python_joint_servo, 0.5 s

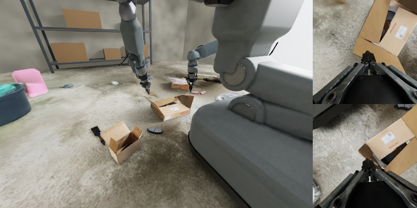R joints -1 59 -66 84 -4 8 -69, 339 -49 178, -31 20 -93, 52 85 1, 0. L joints -35 -37 121 -87 -67 9 20, 444 299 188, 17 -32 -93, -88 -47 0, 0. Camera -368 635 569, 78 -39 -48, -45 -89 0
right.servo_j([-0.019, 1.032, -1.144, 1.464, -0.064, 0.134, -1.200])
right.gripper.move(0.000)
left.servo_j([-0.617, -0.651, 2.111, -1.522, -1.176, 0.159, 0.349])
left.gripper.move(0.000)

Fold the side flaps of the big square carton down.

right.servo_j([-0.097, 1.016, -1.176, 1.380, -0.074, 0.243, -1.133])
left.servo_j([-0.445, -0.662, 2.087, -1.287, -1.187, -0.056, 0.423])
